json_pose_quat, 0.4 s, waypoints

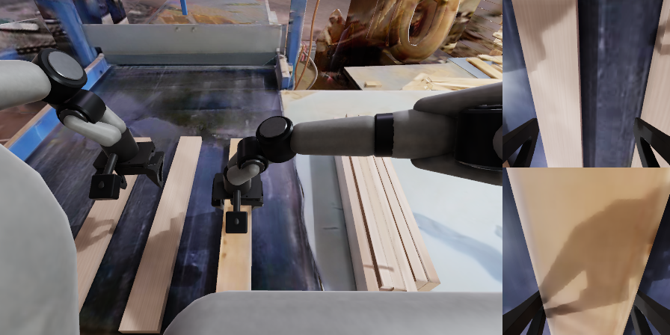R 423 92 5, 11 3 -99, -2 100 3, 67. L 424 303 87, 0 -7 -100, 0 100 -7, 80. Base. Camera 64 60 505, 70 0 -71, 0 -100 0
{"right": {"position": [0.423, 0.092, 0.005], "rotation": [0.055, -0.010, 0.998, 0.014], "gripper": 0.067}, "left": {"position": [0.424, 0.303, 0.087], "rotation": [0.001, -0.001, -0.999, 0.037], "gripper": 0.080}, "base": [0.000, 0.000, 0.000]}

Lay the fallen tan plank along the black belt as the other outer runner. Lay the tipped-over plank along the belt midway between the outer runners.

{"right": {"position": [0.425, 0.093, -0.003], "gripper": 0.031}, "left": {"position": [0.424, 0.312, 0.094], "rotation": [0.006, 0.004, -0.999, 0.033], "gripper": 0.081}}
